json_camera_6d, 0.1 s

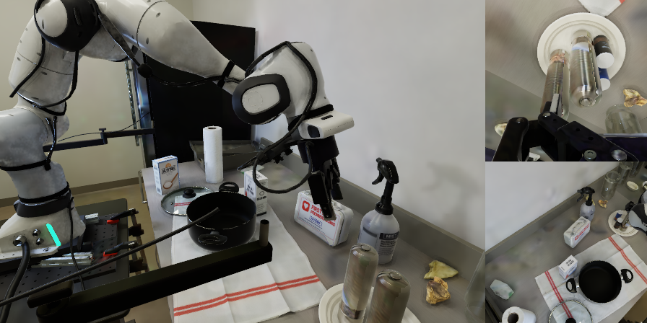R 195 101 520, 31 94 16, 48 -30 82, 89. Camera 564, 0 -93 -36
{"arm": {"position": [0.195, 0.101, 0.520], "rotation": [-0.819, 0.177, 0.546, 0.483, -0.302, 0.822], "gripper": 0.089}}

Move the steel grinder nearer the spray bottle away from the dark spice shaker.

{"arm": {"position": [0.214, 0.129, 0.514], "rotation": [-0.826, 0.147, 0.544, 0.484, -0.308, 0.819], "gripper": 0.089}}
